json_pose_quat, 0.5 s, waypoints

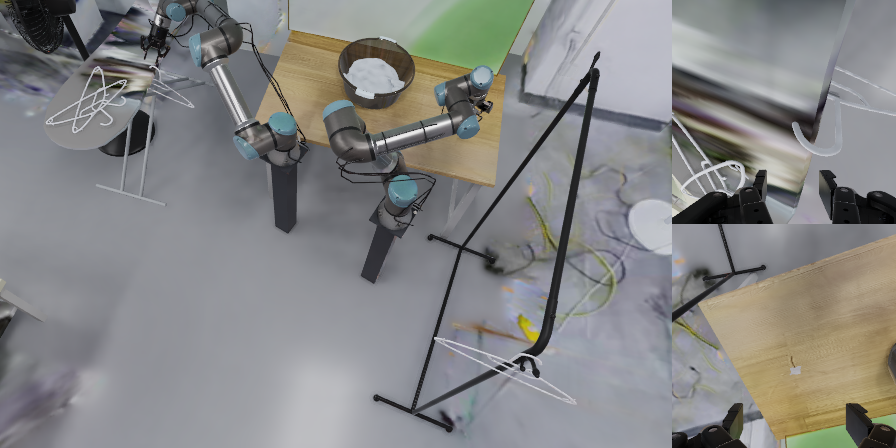R 372 -355 403, 46 1 -89, 0 100 1, 87. L 57 1108 57, -68 1 -73, 42 -82 -40, 49. Camera -1050 -474 1805, 43 18 -89, 52 -85 8
{"right": {"position": [0.372, -0.355, 0.403], "rotation": [0.236, 0.002, 0.972, 0.007], "gripper": 0.087}, "left": {"position": [0.057, 1.108, 0.057], "rotation": [0.116, -0.889, -0.278, 0.345], "gripper": 0.049}}

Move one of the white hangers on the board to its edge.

{"left": {"position": [-0.058, 1.093, 0.149], "rotation": [0.230, -0.853, -0.393, 0.254], "gripper": 0.050}}
